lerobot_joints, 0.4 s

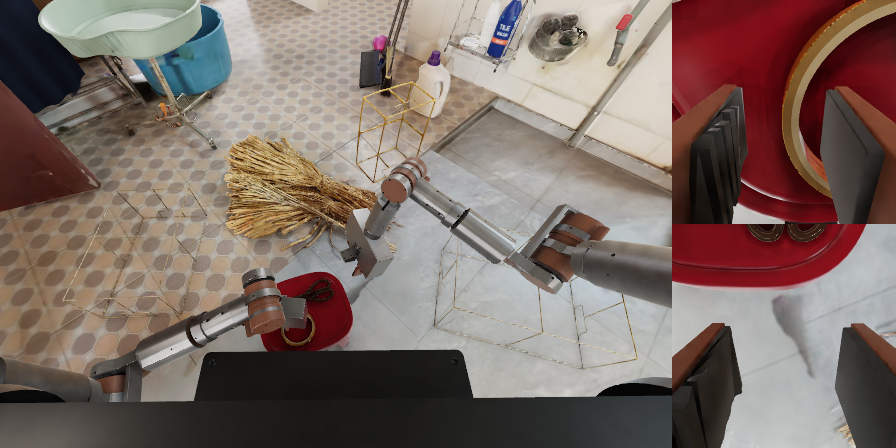R joints -53 85 49 -78 41 95 -56, 495 -56 259, -9 23 -97, 94 34 -1, 36. L joints -90 -98 150 -103 4 109 -65, 364 137 186, 0 1 -100, -10 -100 -1, 27. Torso joints 14. Base. Camera 155 -2 955, 56 -1 -83, -1 -100 0
{"right_j1.pos": -52.6, "right_j2.pos": 84.7, "right_j3.pos": 49.3, "right_j4.pos": -77.8, "right_j5.pos": 40.9, "right_j6.pos": 94.8, "right_j7.pos": -56.1, "right_grip.pos": 50, "left_j1.pos": -89.8, "left_j2.pos": -98.0, "left_j3.pos": 149.8, "left_j4.pos": -102.9, "left_j5.pos": 3.8, "left_j6.pos": 108.8, "left_j7.pos": -65.3, "left_grip.pos": 38, "t1.pos": 13.9, "forward.pos": 0.0, "left.pos": 0.0, "turn_left.pos": 0.0}

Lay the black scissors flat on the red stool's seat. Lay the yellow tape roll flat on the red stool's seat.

{"right_j1.pos": -52.6, "right_j2.pos": 84.7, "right_j3.pos": 49.3, "right_j4.pos": -77.8, "right_j5.pos": 40.9, "right_j6.pos": 94.8, "right_j7.pos": -56.1, "right_grip.pos": 49, "left_j1.pos": -94.4, "left_j2.pos": -97.5, "left_j3.pos": 145.7, "left_j4.pos": -108.1, "left_j5.pos": -0.4, "left_j6.pos": 115.4, "left_j7.pos": -62.2, "left_grip.pos": 38, "t1.pos": 13.9, "forward.pos": 0.0, "left.pos": 0.0, "turn_left.pos": 0.0}
